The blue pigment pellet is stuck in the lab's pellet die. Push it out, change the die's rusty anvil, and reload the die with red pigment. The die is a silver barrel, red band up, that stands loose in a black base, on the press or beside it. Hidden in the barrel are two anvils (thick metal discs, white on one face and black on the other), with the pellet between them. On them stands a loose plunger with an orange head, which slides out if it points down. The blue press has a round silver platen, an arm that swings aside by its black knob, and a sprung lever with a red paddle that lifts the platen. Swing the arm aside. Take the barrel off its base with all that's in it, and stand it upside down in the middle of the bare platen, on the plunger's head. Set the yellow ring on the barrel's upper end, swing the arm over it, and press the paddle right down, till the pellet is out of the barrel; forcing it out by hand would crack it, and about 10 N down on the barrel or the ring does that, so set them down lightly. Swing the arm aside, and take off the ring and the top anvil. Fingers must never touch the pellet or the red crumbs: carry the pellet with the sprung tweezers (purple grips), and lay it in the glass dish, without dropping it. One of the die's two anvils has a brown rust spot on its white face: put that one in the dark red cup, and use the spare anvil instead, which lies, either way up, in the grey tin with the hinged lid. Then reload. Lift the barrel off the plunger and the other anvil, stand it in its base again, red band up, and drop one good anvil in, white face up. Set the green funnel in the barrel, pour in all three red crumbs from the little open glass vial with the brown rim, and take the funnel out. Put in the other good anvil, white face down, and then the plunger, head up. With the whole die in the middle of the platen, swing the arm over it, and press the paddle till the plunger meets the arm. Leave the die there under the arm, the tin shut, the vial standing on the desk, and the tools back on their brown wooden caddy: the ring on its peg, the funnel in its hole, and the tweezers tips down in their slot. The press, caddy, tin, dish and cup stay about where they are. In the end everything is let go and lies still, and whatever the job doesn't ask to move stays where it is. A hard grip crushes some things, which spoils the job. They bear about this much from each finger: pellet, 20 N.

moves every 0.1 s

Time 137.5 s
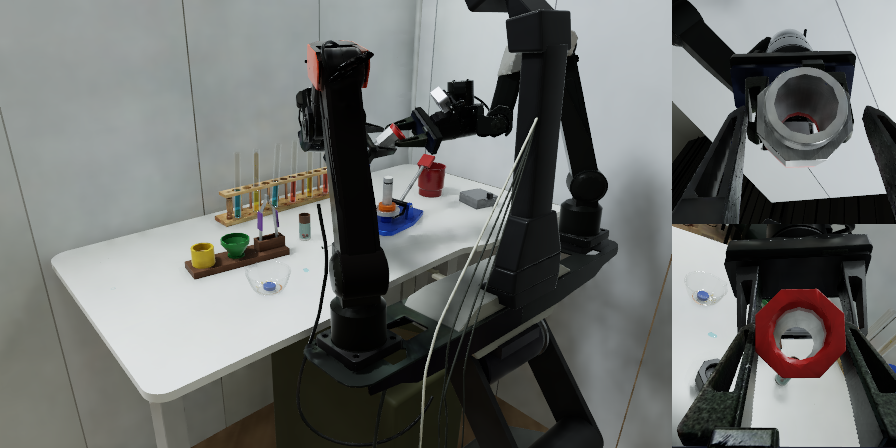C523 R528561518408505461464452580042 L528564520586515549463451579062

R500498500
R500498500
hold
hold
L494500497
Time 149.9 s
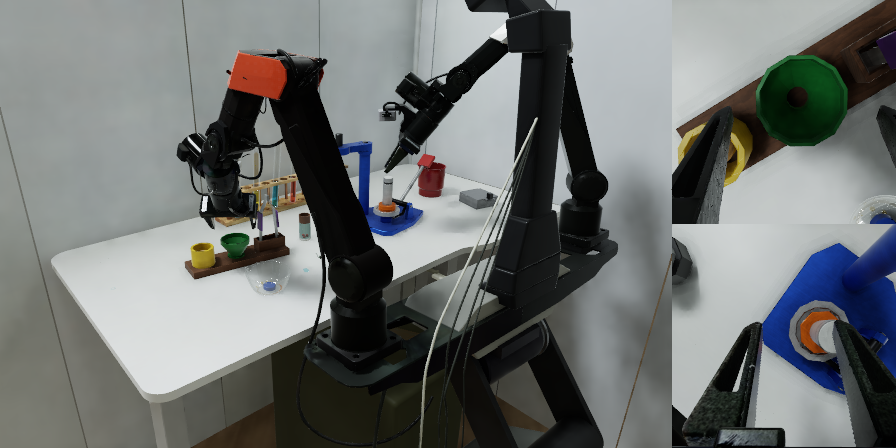C523 R529587540441581506510500599039 L446605494496582557600501505077

R506498510500504499500
R506499509500503499500
R505498508501503499500
R505499507501503498500
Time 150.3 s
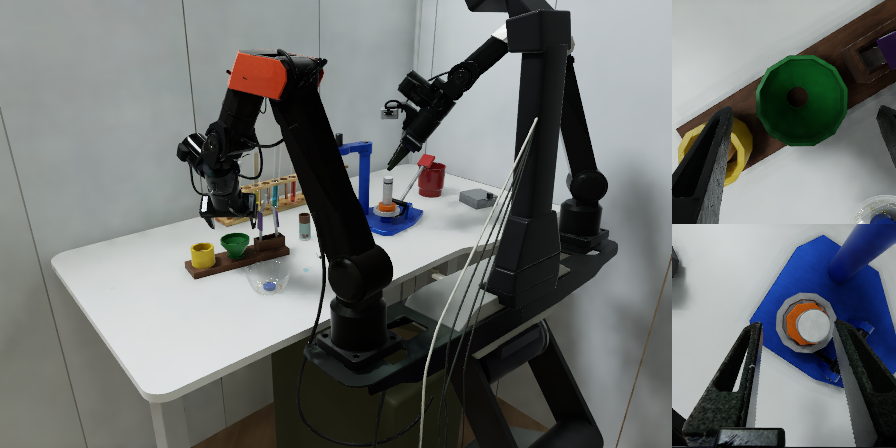C523 R531586544443582508514500599039 L446605494496582557600501505077

R504499507500503499500
R504498508
R504499506500502499500
R502500503
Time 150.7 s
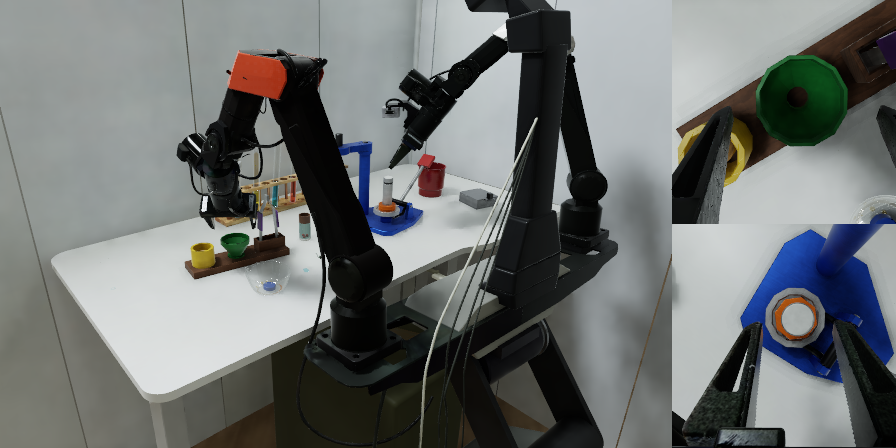C523 R532586546444582510517500599039 L446605494496582557600501505077

hold
hold
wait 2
R500506500
R499512500
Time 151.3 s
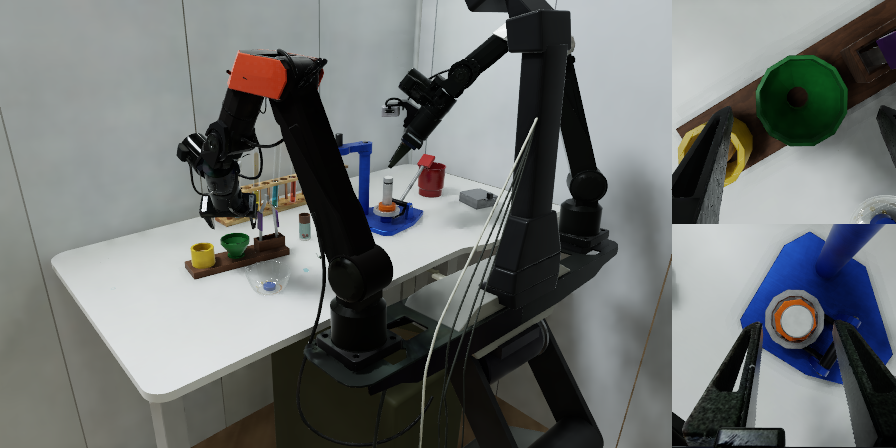C523 R532585546443582510517500599039 L446605494496582557600501505077

R497515500
R499518500
R499515500
R499510500
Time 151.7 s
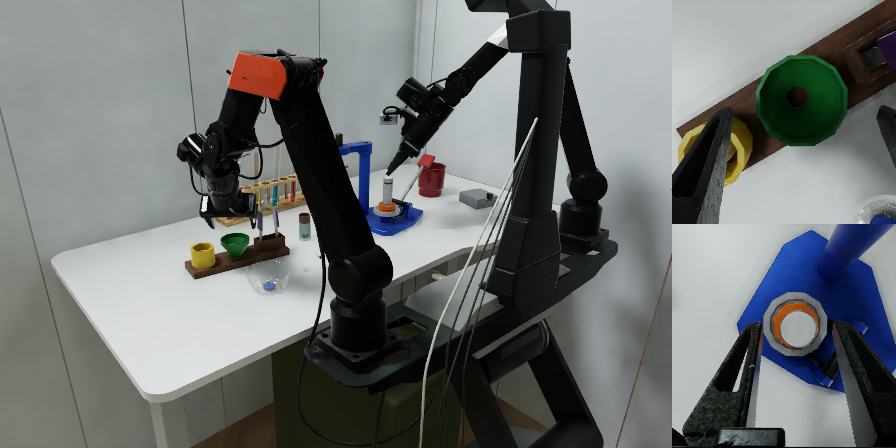C523 R531590546443582510517500599039 L446605494496582557600501505077

R499509500
R499509500
R500510500
R500508500
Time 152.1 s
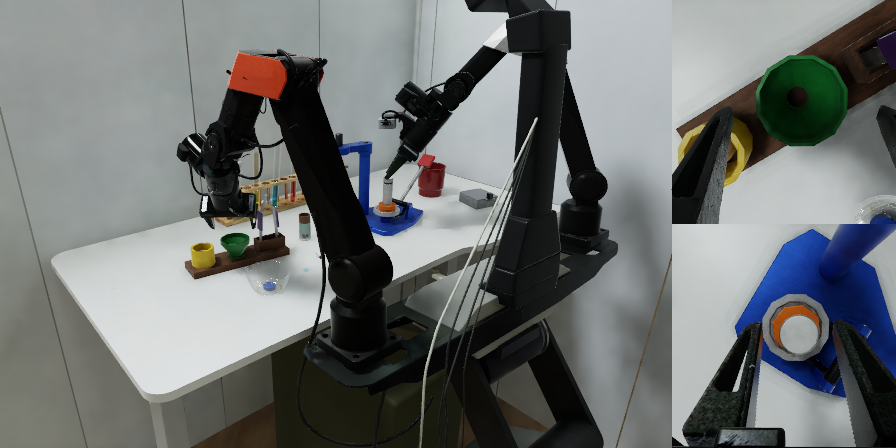C523 R530592546443582510517500599039 L446605494496582557600501505077

R500506500
R500506500
R500505500
R501504500
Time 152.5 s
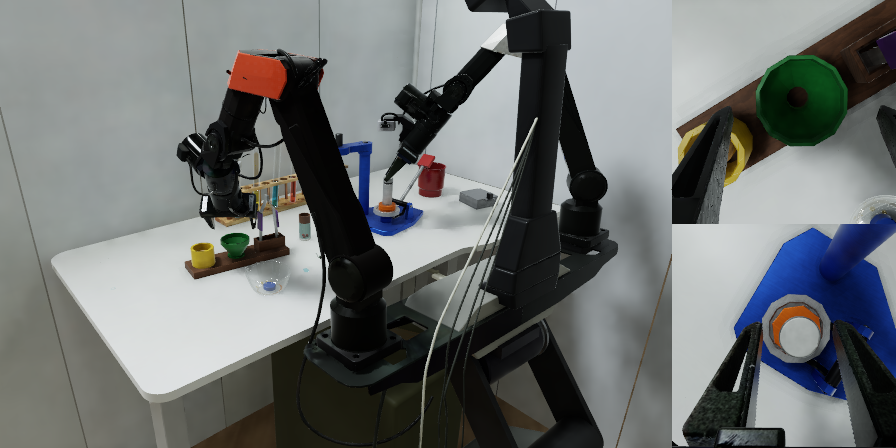C523 R530594546443582510517500599039 L446605494496582557600501505077

R501503500500500499494
R501503500500500499494
R501502500500500499489
R500502500500500499489
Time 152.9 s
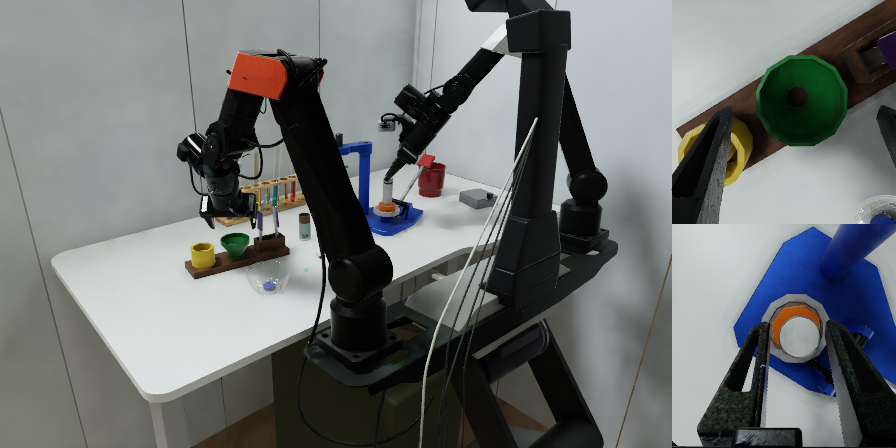C523 R530594546444582510517500599028 L446605494496582557600501505077

R500502500500500499489
R501502500500499500489
R501501499500499500489
R500500500500500500490
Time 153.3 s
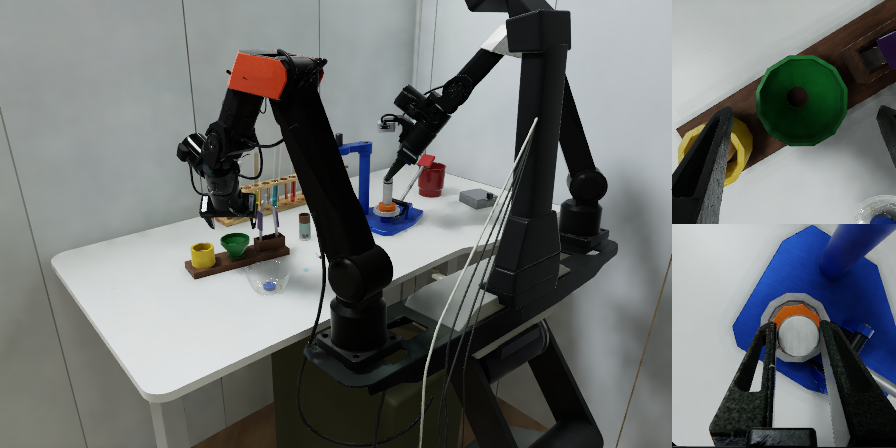C523 R530594547444582510517500598023 L446605494496582557600501505077

R500500500500500500494
R499499500500500500494
R500500500500500500494
R500501499500500500504
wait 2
R499494499
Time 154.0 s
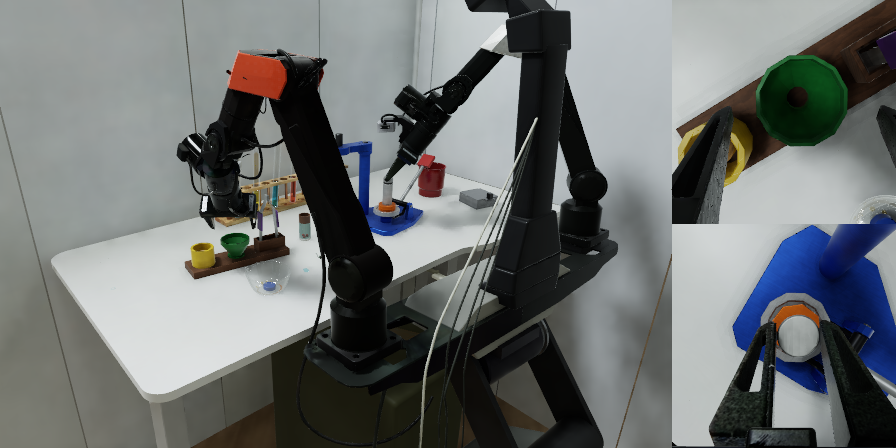C523 R530594547444582510517500598023 L446605494496582557600501505077

R498488499
R496480494500499501500
R492473490
R485476480501497502500
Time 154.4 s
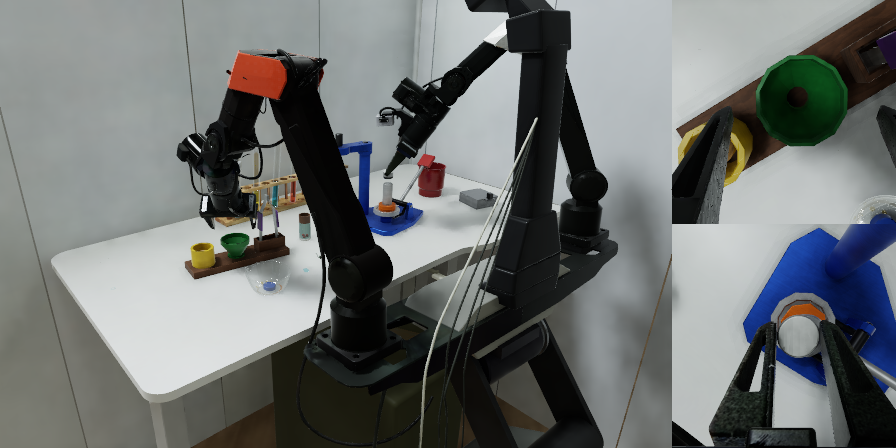C523 R529589544445583509516500599023 L446605494496582557600501505077

R480484472501496502500
R482491473500496501500
R483500472500496500500
R481503470500497501500
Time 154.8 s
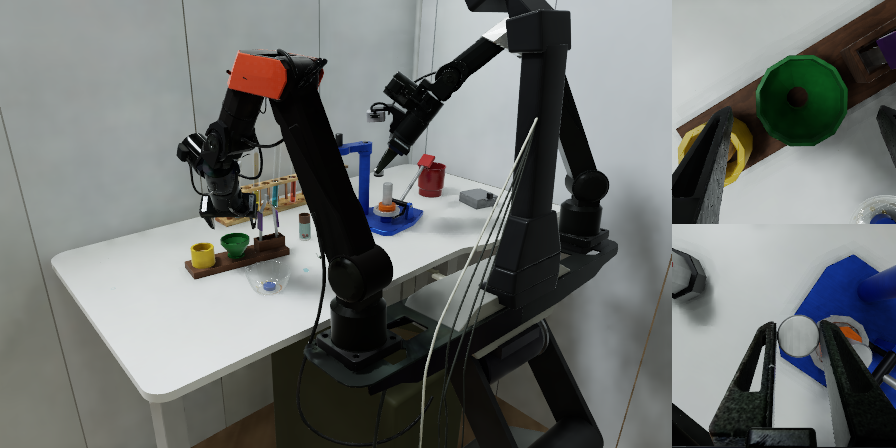C523 R522586534444582507512500599023 L446605494496582557600501505077

R480505467500496501500
R480506466500496500500
R479505467500496501500
R479506466500496501500
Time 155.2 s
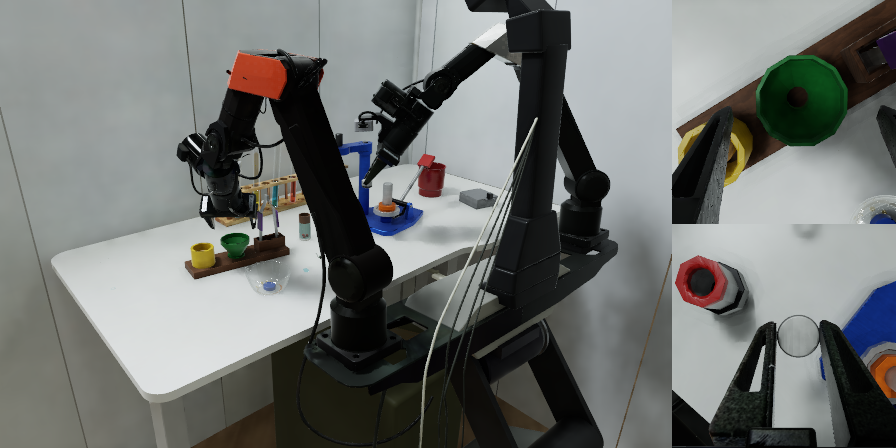C523 R515589521443582504507500600023 L446605494496582557600501505077

R480508467500497500500
R481510467500496500500
R483509470500496500500
R489506480
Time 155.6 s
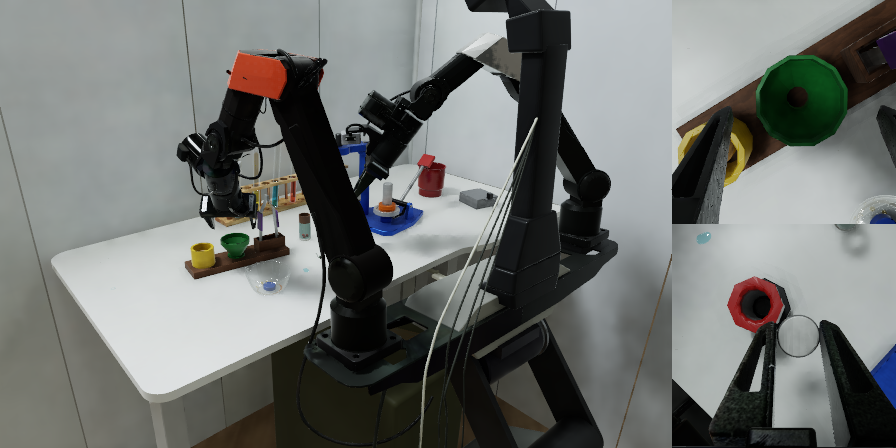C523 R509593511444583502503500600023 L446605494496582557600501505077

R491506485
R491507487500499501500
R492508487
R493507489
